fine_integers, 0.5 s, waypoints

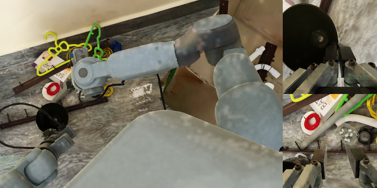R 537 -157 147, 40 5 -91, -47 -84 -26, 31. L 468 -7 104, 43 -36 -83, -87 7 -48, 3. Camera 58 -1 1202, 25 -27 -93, -72 -69 0
53697,-15659,14736,-28086,7997,-5721,3085,46793,-710,10381,-18785,22248,-8755,297

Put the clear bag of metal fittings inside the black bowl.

54111,-16094,11536,-29953,2926,-6469,5655,45921,6739,9881,-21246,21927,-6942,0
